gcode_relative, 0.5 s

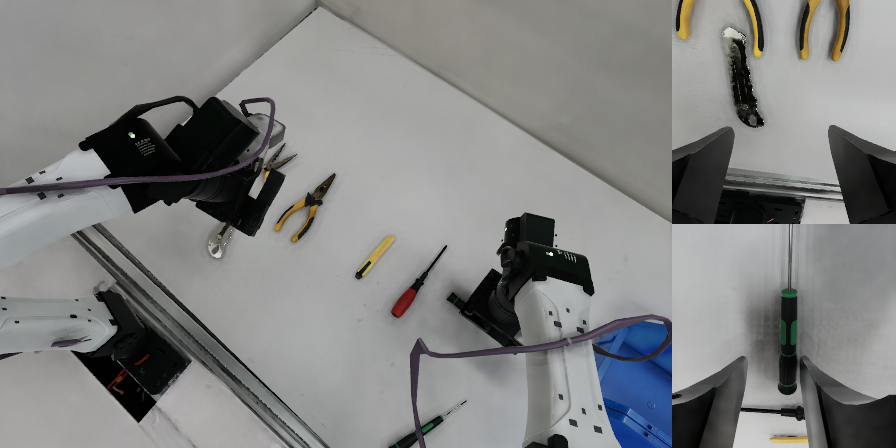R 414 -116 23, 3 -15 -99, -100 2 -3, 44. L 268 275 138, 40 7 -91, 15 -99 -1, 78. Camera 155 -24 759, 28 24 -93, 63 -77 -1

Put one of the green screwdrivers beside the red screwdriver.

T1 G91 G1 X2.1 Y-0.3 Z-6.2 A0.2 B-0.6 C0.0 S42.9
T2 G91 G1 X0.0 Y0.0 Z0.0 A0.0 B0.0 C0.0 S77.5
